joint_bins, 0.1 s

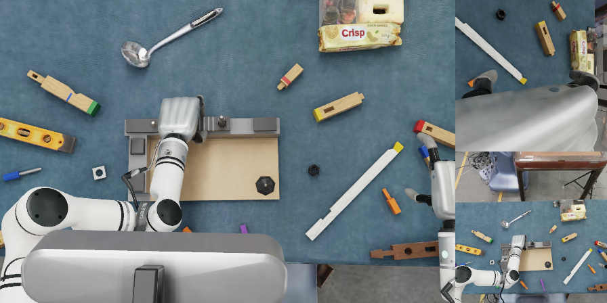R joints 6 -69 5 -89 -83 82 -4, 345 -417 187, 48 34 -81, 87 -7 49, 106, tips 1 72 142, -5 164 144, -17 78 93, -35 75 87, -51 83 81. L joints -78 -105 -19 -82 -6 68 48, 453 14 75, 3 -50 -87, 100 6 1, 31, tips -1 89 121, 19 118 150, 18 80 75, 34 84 73, 51 87 68. Camera 226 -42 1136, 15 0 -99, 0 -100 0

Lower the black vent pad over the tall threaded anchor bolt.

128 128 128 128 128 128 128 255 128 128 128 128 128 128 128 128 128 128 128 128 128 128 128 128 127 129 129 129 128 127 0 128 128 128 128 128 128 128 128 128 128 128 128 128 128 128
